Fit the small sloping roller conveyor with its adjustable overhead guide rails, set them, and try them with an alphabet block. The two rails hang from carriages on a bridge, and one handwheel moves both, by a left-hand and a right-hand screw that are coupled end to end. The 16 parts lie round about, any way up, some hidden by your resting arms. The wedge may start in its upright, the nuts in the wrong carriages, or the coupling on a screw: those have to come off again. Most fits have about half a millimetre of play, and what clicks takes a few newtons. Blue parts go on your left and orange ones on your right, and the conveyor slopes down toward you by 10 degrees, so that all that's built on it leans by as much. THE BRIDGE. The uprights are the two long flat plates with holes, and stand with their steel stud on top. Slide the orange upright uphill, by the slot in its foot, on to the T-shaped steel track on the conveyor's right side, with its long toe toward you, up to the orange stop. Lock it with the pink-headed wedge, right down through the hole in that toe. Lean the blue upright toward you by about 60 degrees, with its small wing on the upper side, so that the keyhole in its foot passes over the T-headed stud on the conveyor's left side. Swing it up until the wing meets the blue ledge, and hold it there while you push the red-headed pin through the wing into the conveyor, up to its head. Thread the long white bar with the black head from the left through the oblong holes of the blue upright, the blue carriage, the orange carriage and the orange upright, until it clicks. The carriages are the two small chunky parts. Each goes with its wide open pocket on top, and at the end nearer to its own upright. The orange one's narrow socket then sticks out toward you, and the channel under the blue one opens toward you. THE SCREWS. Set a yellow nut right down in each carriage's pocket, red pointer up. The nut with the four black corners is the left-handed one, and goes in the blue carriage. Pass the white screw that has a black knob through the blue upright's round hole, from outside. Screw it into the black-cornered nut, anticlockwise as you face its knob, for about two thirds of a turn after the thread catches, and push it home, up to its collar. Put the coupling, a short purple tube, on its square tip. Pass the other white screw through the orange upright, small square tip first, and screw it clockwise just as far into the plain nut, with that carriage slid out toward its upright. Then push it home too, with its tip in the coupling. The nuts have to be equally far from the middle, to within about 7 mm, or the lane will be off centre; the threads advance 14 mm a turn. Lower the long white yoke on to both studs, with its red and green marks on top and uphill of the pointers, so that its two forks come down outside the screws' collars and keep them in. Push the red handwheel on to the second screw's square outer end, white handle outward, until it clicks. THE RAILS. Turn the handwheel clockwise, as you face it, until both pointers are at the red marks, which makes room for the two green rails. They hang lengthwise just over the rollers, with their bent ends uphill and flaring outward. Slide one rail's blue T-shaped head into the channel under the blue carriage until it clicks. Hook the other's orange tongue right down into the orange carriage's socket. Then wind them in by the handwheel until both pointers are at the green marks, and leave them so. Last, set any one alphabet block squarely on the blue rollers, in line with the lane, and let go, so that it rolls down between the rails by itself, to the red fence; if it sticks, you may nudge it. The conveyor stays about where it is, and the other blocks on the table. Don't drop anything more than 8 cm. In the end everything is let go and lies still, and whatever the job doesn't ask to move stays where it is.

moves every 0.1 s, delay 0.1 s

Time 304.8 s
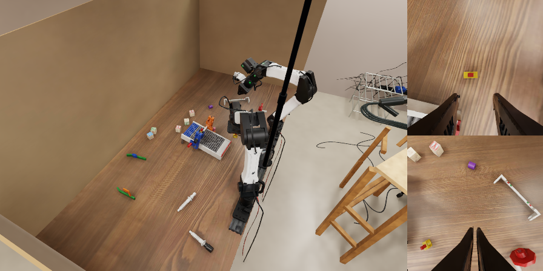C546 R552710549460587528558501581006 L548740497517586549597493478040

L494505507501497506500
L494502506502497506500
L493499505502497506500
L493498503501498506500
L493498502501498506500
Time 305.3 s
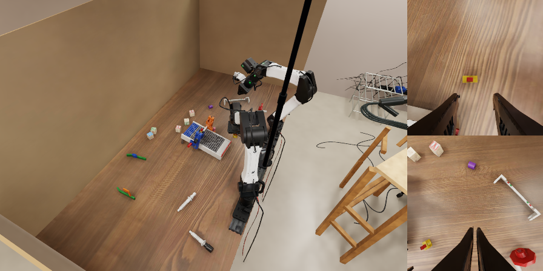C546 R552710549460587528558501581006 L548741498517585549597493478040

L493498502501498506500
L493498502501498506500
L494498502501498506500
L495498502501498504500
L497498501501499503500
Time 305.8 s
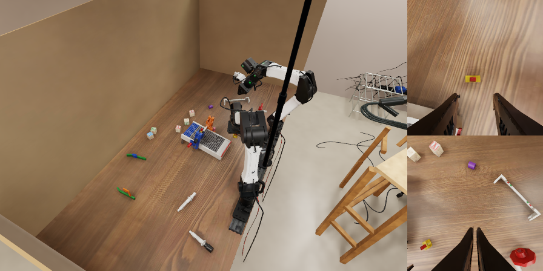C546 R552710549460587528558501581006 L547741499513586550598497480040

L498498501
hold
hold
L501498500
hold
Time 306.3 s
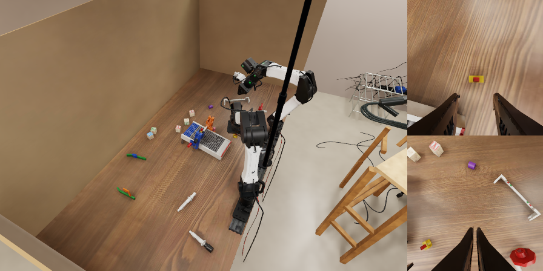C546 R552710549460587528558501581006 L546741499511586550598499480040

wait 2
L502505505
L502510508
L502512507499500499500
L502516505
L501514507
L501512508
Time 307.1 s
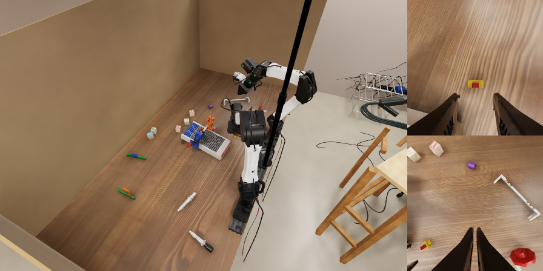C546 R552710549460587528558501581006 L546744501511586551598499480040

L501509507
L501507508
L500507509
L500509509
L500507509
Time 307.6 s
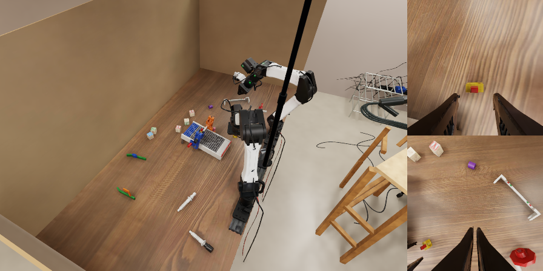C546 R552710549460587528558501581006 L547747502512586550598499479040

L499504508
L499502507
L499501507501499499482
L499501506501499499482
L499501505500499499490
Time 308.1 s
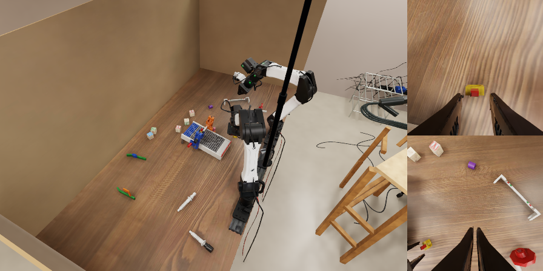C546 R552710549460587528558501581006 L547748503511585551598499479023

L499502504
L499501504
L499500503
L499500501500499500494
L499500500500500500494
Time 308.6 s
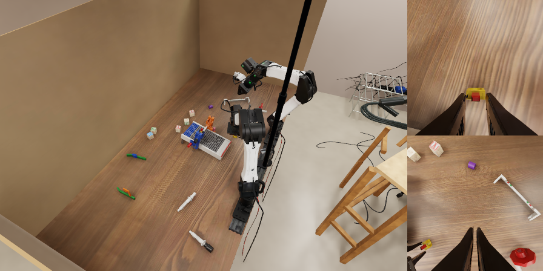C546 R552710549460587528558501581006 L547748504511585551598499480018

hold
hold
hold
hold
L499501500500500500483
L499501500500500500483
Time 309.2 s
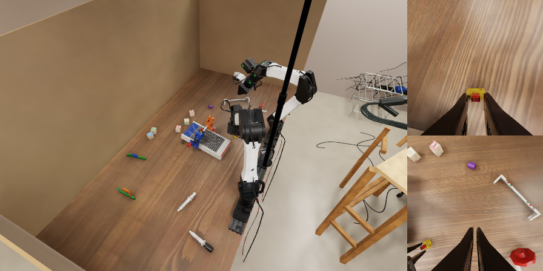C546 R552710549460587528558501581006 L547748504511585551598499480009

L500501500500500500492
L500501500500500500492
L500501500500500500492
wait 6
R494500494499496501500 L497486499500501501492
R489500489497492501500 L493471498501501501492
R488500488497492501500 L493468499
R481500481493486502500 L483460499503507503492
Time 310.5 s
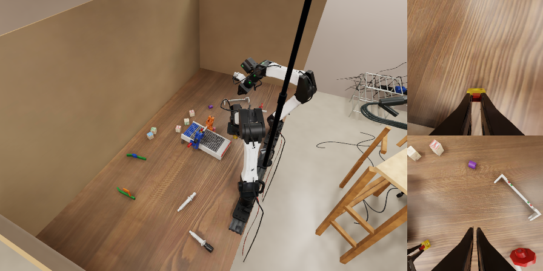C546 R552711549460588526557501582005 L546748502511588546598498480009

R476500474491482503500 L474452498503514504492
R477500476492483504500 L478455501505514503492
R476500472490481505500 L487453500506516501492
R474500469488479505500 L496454493502517499492
R470500464486477506500 L499449492502518498492
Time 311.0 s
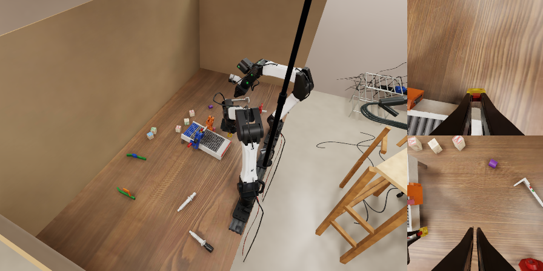C546 R543712540455589506538513591005 L538739497517592535594496466009

R470500461485476506500 L495444496505517497492
R471499459484476507500 L492441499508516498492
R472498459484476508500 L489441500510516499492
R476498463484478508500 L482443502512513501492
R479497466485481508500 L476447503513511503492
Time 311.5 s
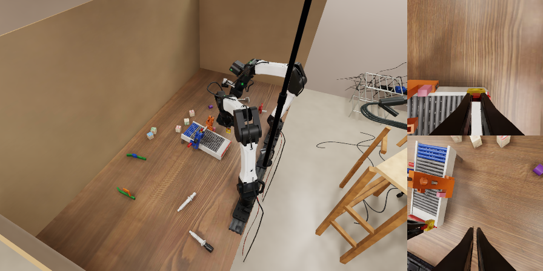C546 R534714529453585478514532594005 L531723496523592533588495452009

R483497472488485507500 L477455503513509504492
R486497474489487506500 L475458503513507505492
R487498477490488505500 L473460501512506505492
R489498480492490504500 L478464501511505504492
R492498484494493503500 L478467501510504505492
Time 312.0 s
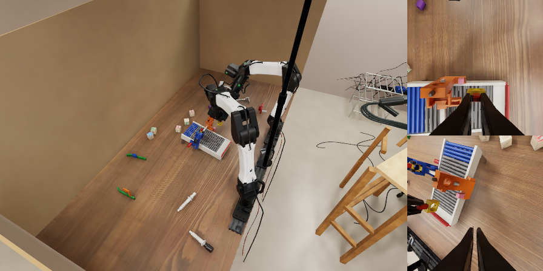C546 R530715524454581464502541591005 L519713497519589541586505449009

R495496487496495503500 L479469500510503505492
R496496489496496503500 L485474499508503503492
R497497490497497502500 L490477499507503502492
R497497490497497502500 L496478501507503502492
R497497491497497502500 L498479501506503501492
